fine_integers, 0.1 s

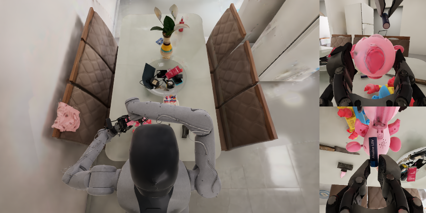R 358 110 298, 15 6 -99, 91 39 16, 13. L 354 184 220, 35 -83 44, -93 -38 2, 68. Camera 44 -36 1237, 38 1 -93, 0 -100 -1
35776,10995,29838,16774,25365,2037,1286,35420,18435,22011,10865,-7010,17109,6756

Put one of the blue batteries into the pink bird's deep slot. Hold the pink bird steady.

35796,11763,29829,16535,25353,2082,0,35205,18239,22351,10449,-6964,17240,2682
